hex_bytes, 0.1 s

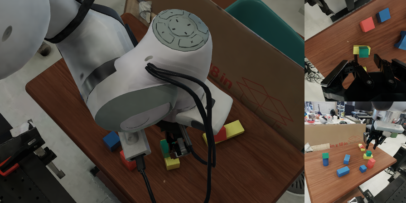R 35 699 294, 0 100 0, -30 0 95, 49. Camera 792, 0 88 48, 100 0 0

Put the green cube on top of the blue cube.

800800800800800800712
